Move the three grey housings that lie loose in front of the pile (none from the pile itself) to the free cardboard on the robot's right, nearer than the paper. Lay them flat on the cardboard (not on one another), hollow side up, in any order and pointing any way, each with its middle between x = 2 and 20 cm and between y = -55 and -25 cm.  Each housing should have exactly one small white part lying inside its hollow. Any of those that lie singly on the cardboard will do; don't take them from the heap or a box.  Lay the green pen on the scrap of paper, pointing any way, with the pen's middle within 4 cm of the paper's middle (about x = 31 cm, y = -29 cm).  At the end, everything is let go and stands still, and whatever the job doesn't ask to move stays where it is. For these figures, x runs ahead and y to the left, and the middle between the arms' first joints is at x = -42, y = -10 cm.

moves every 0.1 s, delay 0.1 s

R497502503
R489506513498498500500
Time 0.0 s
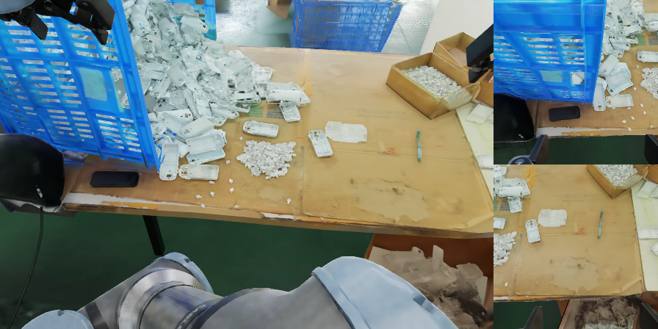C546 R589579367504588547600500491088 L436573381503587549599503490088

R475514528496497501500
R458525545493495501500
R438536561491493502500
R419551573488491502500
R432543559490492501500
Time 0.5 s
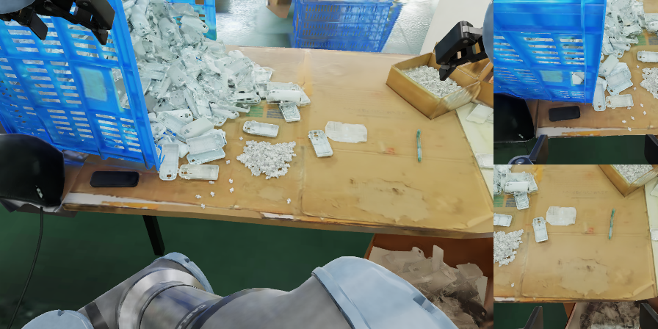C546 R578586379501591541600501495088 L436573381503587549599503490088

R418556563488491501500
R404570564487490500500
R421559550490492500500
R405576551488491500500
R392591547486490499500
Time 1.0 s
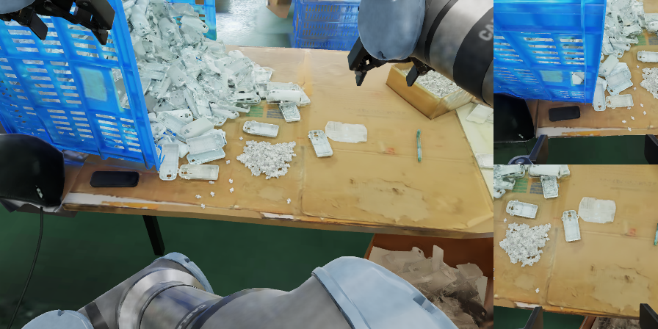C546 R554604398497596529600502504088 L436573381503587549599503490088

R412576535489492499500
R399592531487491498500
R426569520491493498500
R414585516489493498500
R407599509488492497500
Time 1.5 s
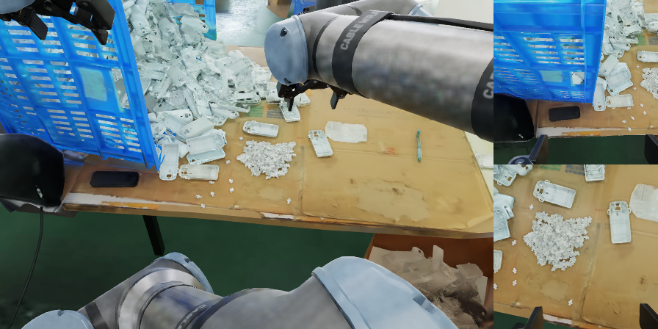C546 R527629409496598517599502513088 L436573381503587549599503490088

R424582505491493498500
R420592499490493497500
R423594493490493497500
R425595488490493496500
R434587486491494496500
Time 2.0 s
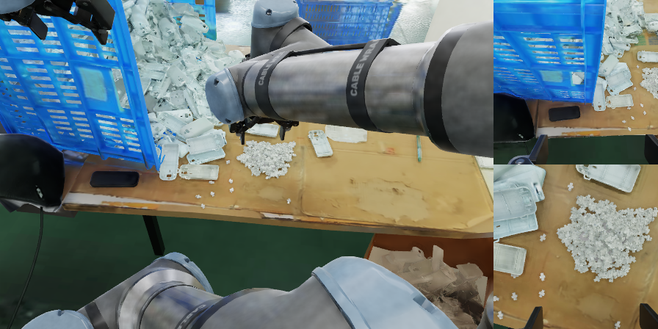C546 R503656410498600506598501520088 L436573381503587549599503490088

R450569487494495497500
R467546490496497498500
R481527494
R489514497
R494506499
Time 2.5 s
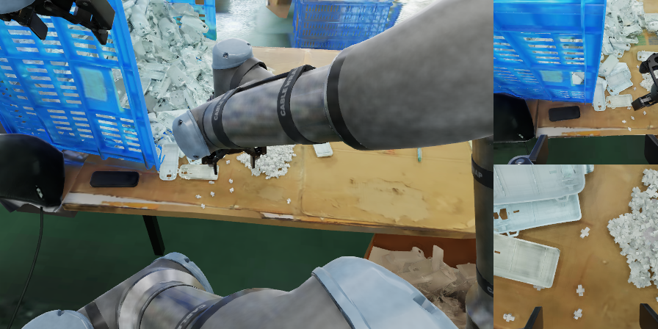C546 R491672407500600500597500524088 L436573381503587549599503490088

R496503500
R498501500
hold
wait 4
R498506502500500500460
R497512503500500500460
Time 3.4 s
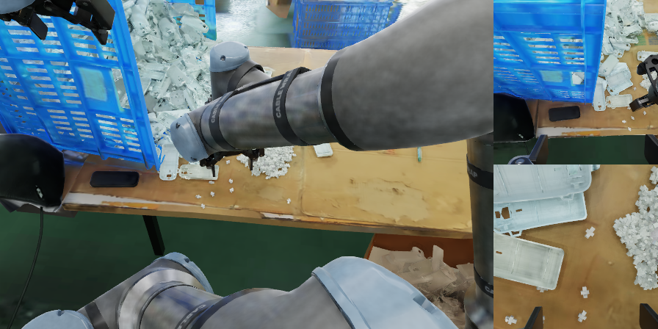C546 R490674407500600500597500524088 L436573381503587549599503490088

R498511503500500500460
R498509503
R499505502500500500460
R500503501500500500469
R500501501500500500481
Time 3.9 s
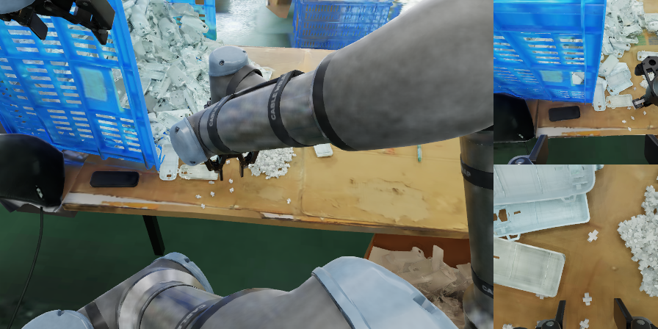C546 R489676408500600500597500524048 L436573381503587549599503490088

R500501500500500500481
R500500500500500500489
hold
hold
hold
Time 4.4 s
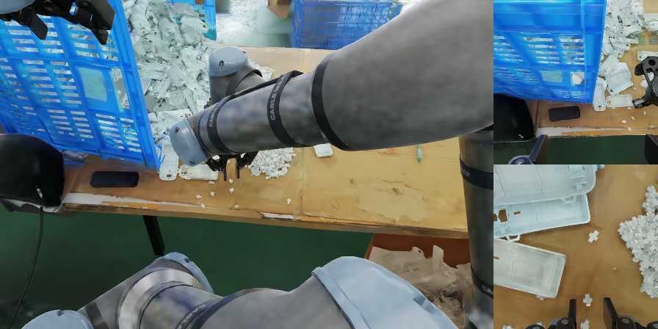C546 R489676408500600500597500524028 L436573381503587549599503490088

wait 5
R500506500500500500490
R500511501500500500490
R500515501500500500490
R501514500
R501510500
R501506500
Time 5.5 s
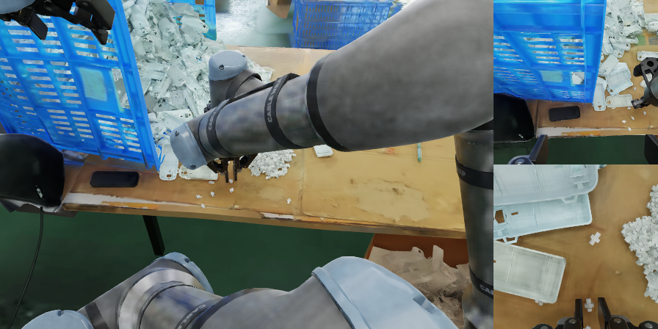C546 R489679408500600500597500524018 L436573381503587549599503490088

R501504500
R501503500
R501502500
R501502500
R501501500
R501501500500500500482
R501501500500500500482
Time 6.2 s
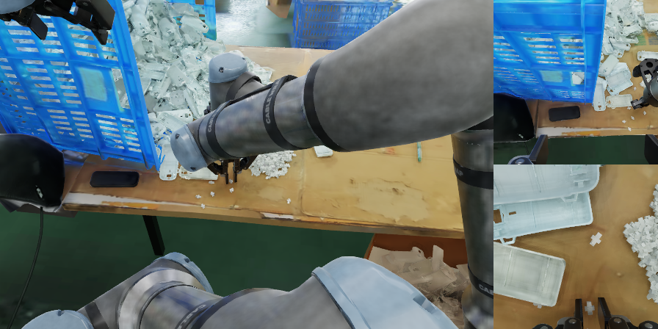C546 R489680408500600500597500524018 L436573381503587549599503490088

R501501500500500500482
hold
R501500500500500500493
R501500500500500500493
R501500499500500500493
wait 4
R501493499
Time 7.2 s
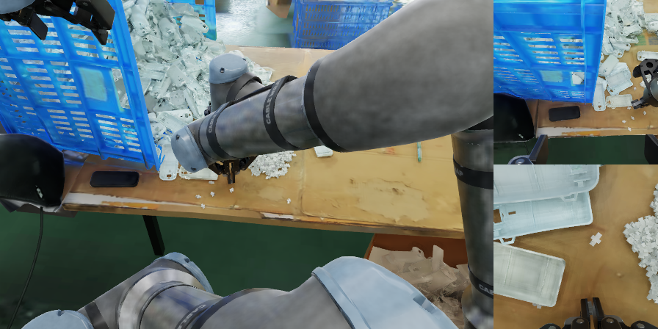C546 R489680408500600500597500524008 L436573381503587549599503490088

R501486500
R491475502500509500493
R480465506500517500493
R480468507500516500493
R483476505500513500493
R489484503500508500493
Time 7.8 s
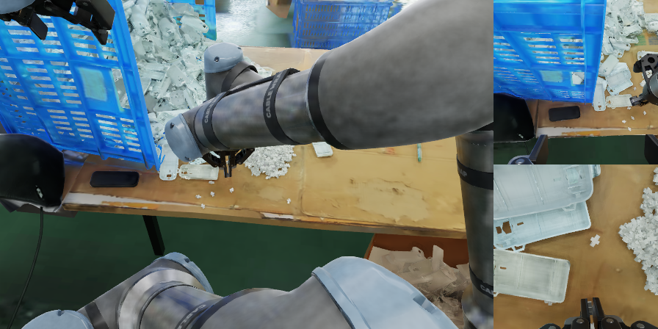C546 R486674409500600499599500513008 L436573381503587549599503490088

R493491502500504500493
R496494501
R497495501
R498496500
R498497500
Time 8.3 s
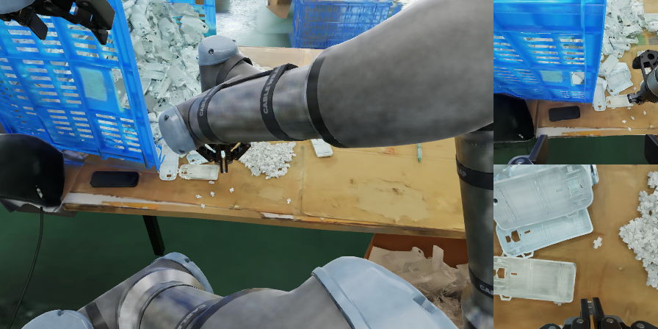C546 R485672410501600499600500510008 L436573381503587549599503490088

R498497500
R498497500
R498497500
R498497500
R498497500
R498497500
R499498500
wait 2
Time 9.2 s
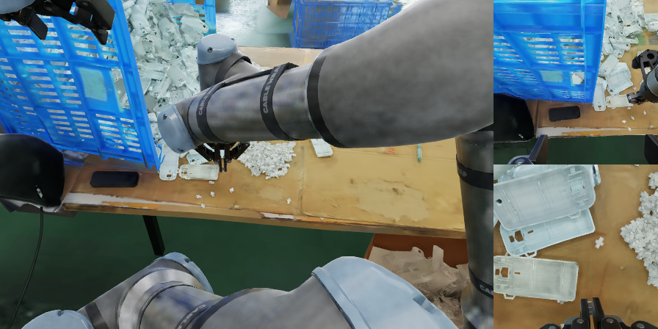C546 R484671410500600499600500510008 L436573381503587549599503490088

R489505504500504500493
R467513511500511500493
R455518514500514500493
R461518512500512500493
R472514508500509500493
R484510504500505500493
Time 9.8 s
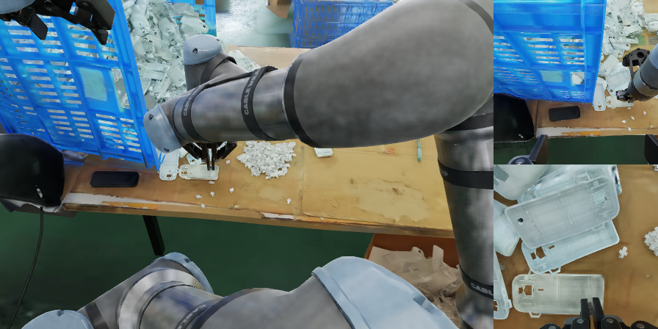C546 R475674413500600500600500499008 L436573381503587549599503490088

R492506502
R497505501
R499504501
R500503500
R500503500
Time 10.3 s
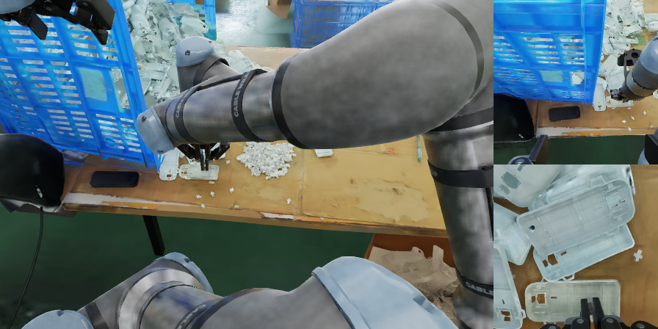C546 R473675414500600500600500497008 L436573381503587549599503490088

R500503500
R500503500
R500503500
R500503500
R500502500
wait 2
R500506500
R500512500
R500512499
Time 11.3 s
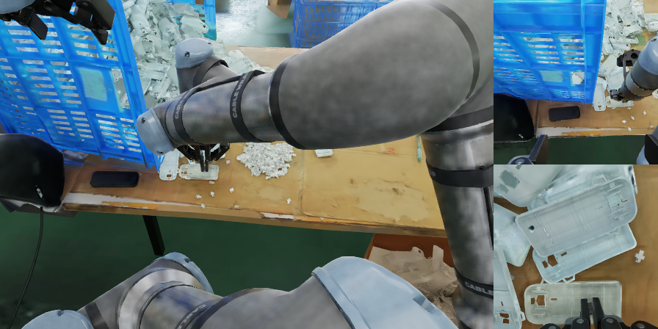C546 R473676414500600500600500497008 L436573381503587549599503490088

R501510499
R501507499
R501504499500500500514
R501502499500500500505
R501498499500500500505
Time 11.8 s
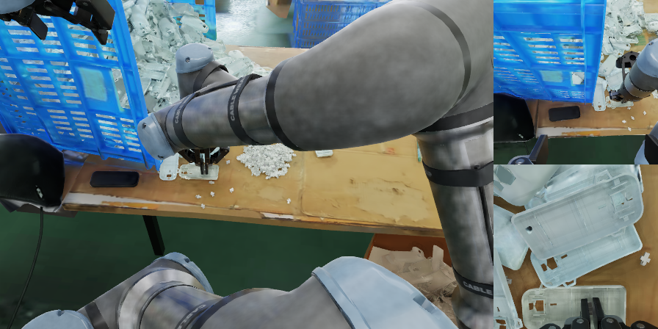C546 R473678414500600500600500497008 L436573381503587549599503490088

R501494499500500499505
R514486499
R528477499
R527480500
R525488500
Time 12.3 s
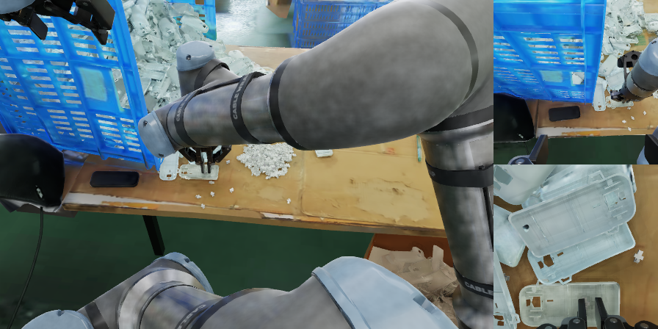C546 R476675413500600500600500497013 L436573381503587549599503490088

R517495500
R511501500
R508503500
R506503500
R505503500
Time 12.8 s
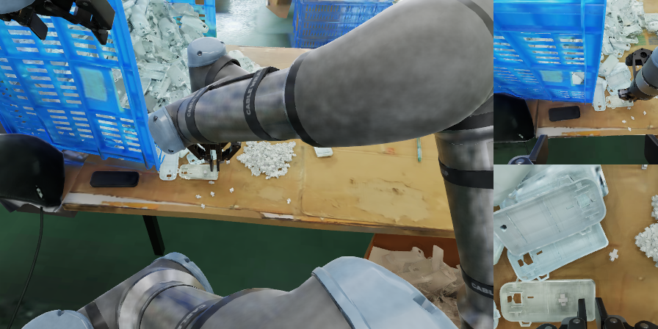C546 R480675413501600500600499497013 L436573381503587549599503490088

R504503500
R503503500
R503504500
R503504500
R503505500
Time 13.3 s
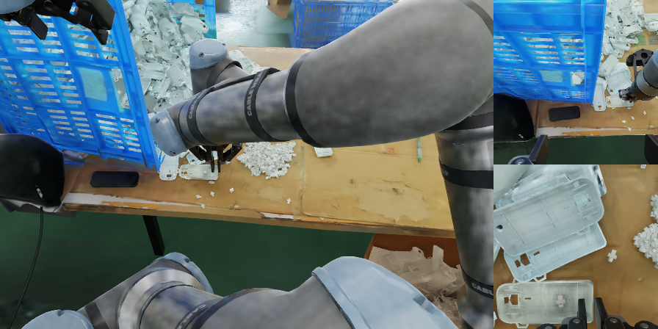C546 R480676413500600500600500497013 L436573381503587549599503490088

R502505500
R502505500
R502505500
R502505500
R502505500
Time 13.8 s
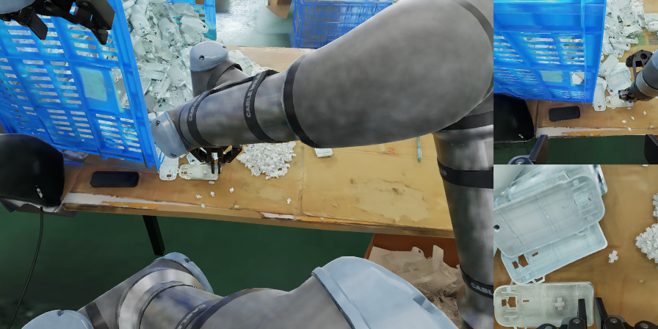C546 R480677413500600500600500497013 L436573381503587549599503490088

R502505500
R502504500
R502503500
R502502500
R503501500
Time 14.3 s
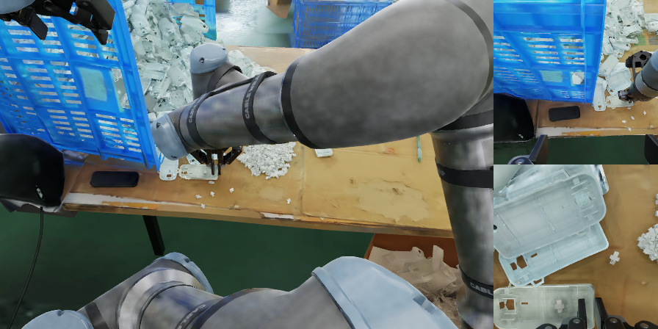C546 R480678413500600500600500497013 L436573381503587549599503490088

R502501500
R502501500
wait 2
R501500500500500500488
R501500500500500500488
R501499500500500500488
hold
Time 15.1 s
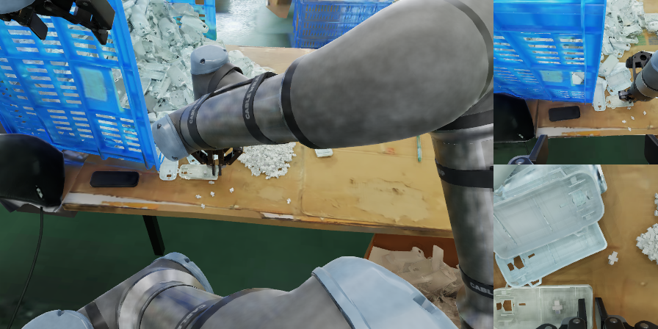C546 R481679413500600500600500497004 L436573381503587549599503490088

hold
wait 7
R503498499500495501498
R506497498500489500498
R506491498500489500498
R504485498500491500499
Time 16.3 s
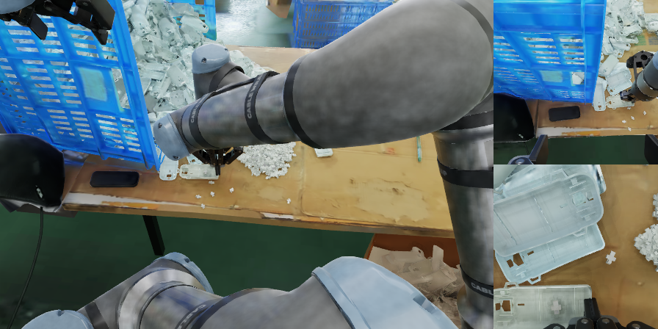C546 R482678413500600500600500502002 L436573381503587549599503490088

R515465497500494500498
R526447496500497500499
R525453496
R520465497
R513480498
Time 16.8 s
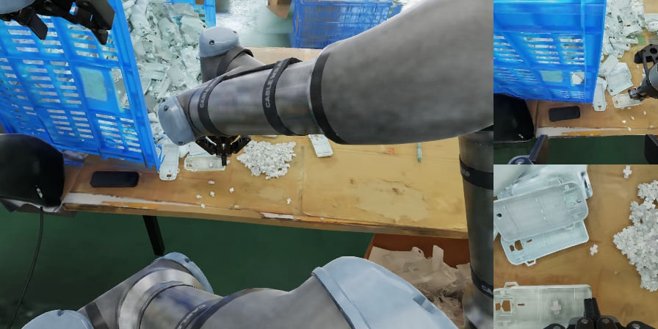C546 R487666412500600500600500507002 L436573381503587549599503490088

R507490498
R503496499
R502498499
hold
hold
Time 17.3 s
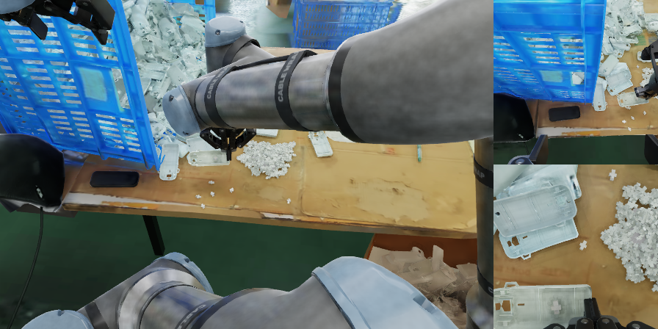C546 R488663411500600500600500507002 L436573381503587549599503490088

R514502503
R550506509499502500498
R600511513500505500499
R654517510500508500498
R635515506500507500499
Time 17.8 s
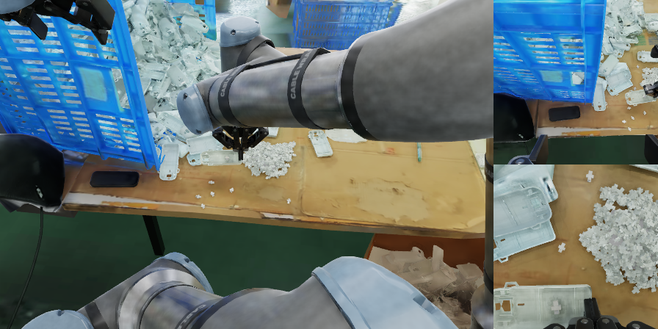C546 R504665413500600500600500505002 L436573381503587549599503490088

R601511501500506500499
R621514490500507500498
R647517475500508500499
R627515476500507500499
R640517462500508500498
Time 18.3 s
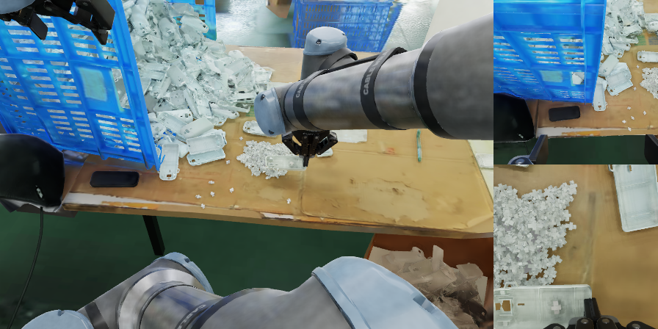C546 R539669411500600500600500498002 L436573381503587549599503490088

R600513468500506500498
R599513461500506500498
R580511465500505500498
R558508473500504500499
R536505482
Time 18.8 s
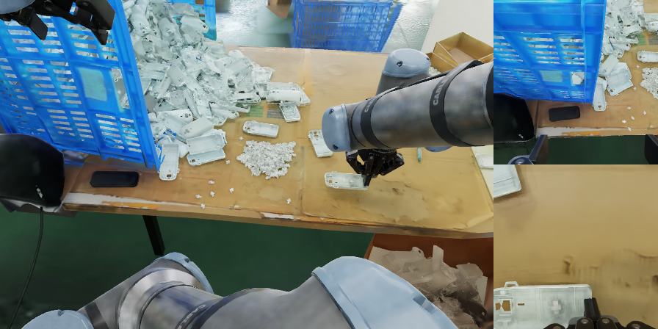C546 R574673399500600500600500490002 L436573381503587549599503490088

R519503490
R509502495
R504501498
R502501499
hold
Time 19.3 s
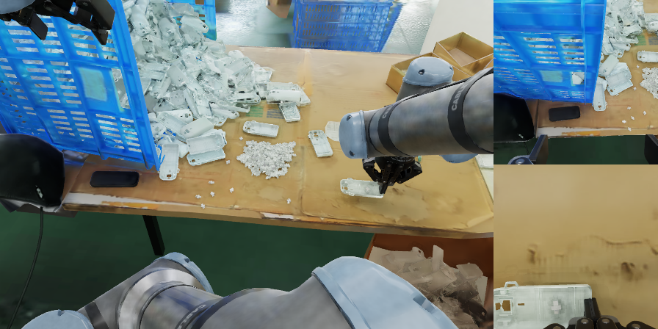C546 R579674396500600500599500489002 L436573381503587549599503490088

hold
R500506501
R499511501
R499515501
R499516500
R500512500
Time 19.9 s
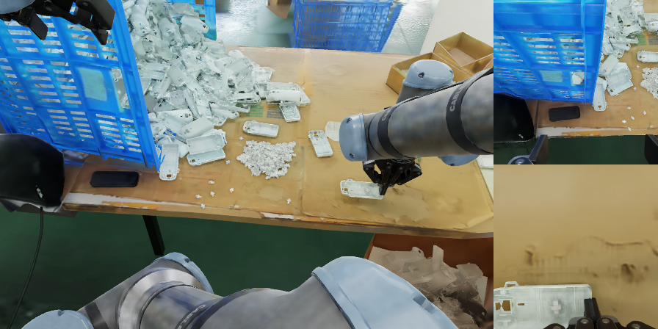C546 R579676396500600500599500489002 L436573381503587549599503490088

R500508500
R500505500500500500514
R500503500500500500513
R500496499500500500512
R499490499500500500512
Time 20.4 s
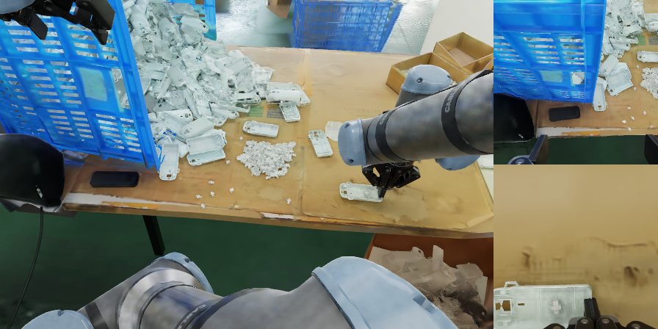C546 R579678396500600500599500489011 L436573381503587549599503490088

R489481498500501500507
R480473498500503500500
R480476499
R483482500
R489489501
